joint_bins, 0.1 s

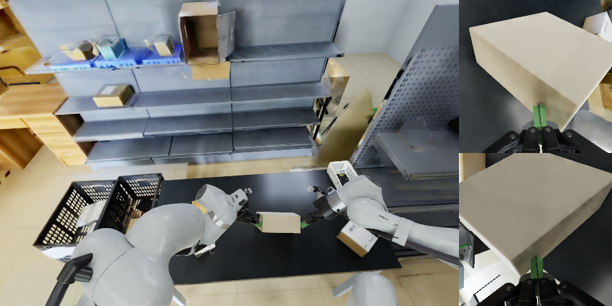R joints 67 -61 -83 -153 -29 125 -1, 368 -262 175, -8 61 -79, 29 -74 -61, 0. L joints -22 2 -15 -140 -71 143 42, 383 -61 173, -5 -67 -74, -30 -70 65, 0. Camera -49 57 1103, 69 0 -72, -4 -100 -4

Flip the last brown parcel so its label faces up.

141 131 121 140 134 118 134 1 131 136 131 138 135 114 117 0
